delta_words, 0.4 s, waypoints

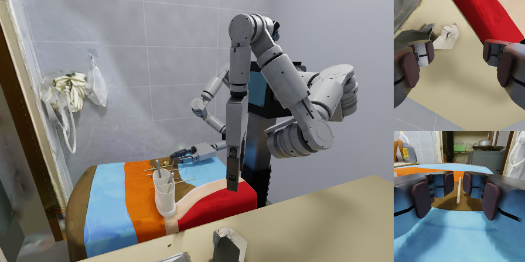R -159 590 1086, -91 9 -39, -39 3 92, 27. L 132 372 565, 5 100 6, 37 -7 93, 102. Camera 631, 0 34 94, 100 0 0

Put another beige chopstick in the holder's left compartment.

R left 1 down 19 away 3 cw 1 open 5 L right 1 near 2 tipaway 0 close 1
